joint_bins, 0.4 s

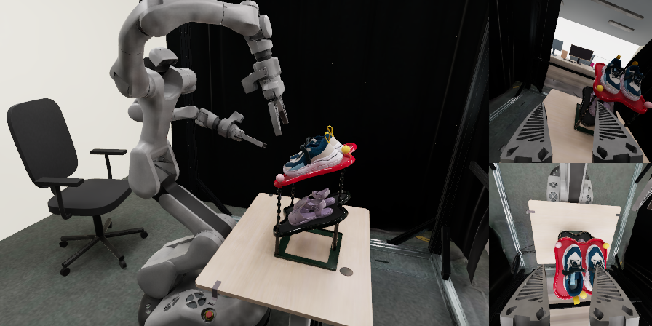R joints 73 -28 -132 -90 15 44 57, 531 -69 528, 27 11 -96, -4 99 10, 118. L joints 140 -18 -10 -168 -17 31 -11, 359 269 346, 94 2 -35, 14 -94 31, 118. Camera 780 -1136 786, -32 88 -34, 94 34 0

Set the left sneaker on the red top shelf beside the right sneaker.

129 127 128 126 128 128 128 253 128 128 128 128 128 128 128 252
